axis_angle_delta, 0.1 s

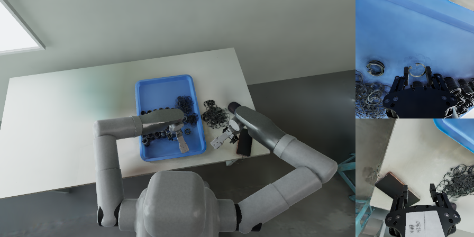R 378 -259 126, 0 0 -100, 76 64 0, 44. L 402 32 37, 0 1 -100, -48 88 1, 34. Camera 24 -5 1199, 39 2 -92, 3 -100 -1

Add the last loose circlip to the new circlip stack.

right position: 0.0 0.0 0.0; rotation: 0.49 -0.56 -0.67 0.1; gripper: 4.3
left position: 1.6 -2.4 0.1; rotation: -0.04 -0.08 1.00 9.5; gripper: 2.8
